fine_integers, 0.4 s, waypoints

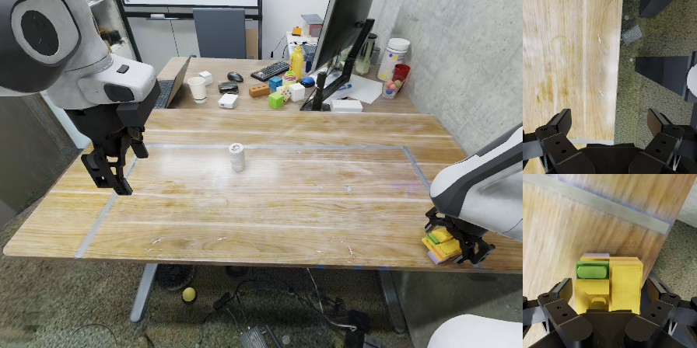R 340 -451 35, -1 0 -100, -94 -35 0, 85. L 330 258 305, 1 -2 -100, -100 -3 -1, 85. Camera 24 25 626, 69 0 -72, 1 -100 1
34029,-45074,3461,25800,-17920,-112,8490,32995,25791,30535,22526,-21805,259,8494

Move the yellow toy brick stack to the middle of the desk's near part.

34110,-45066,3359,25786,-17939,-89,4500,32995,25791,30535,22526,-21805,259,8494
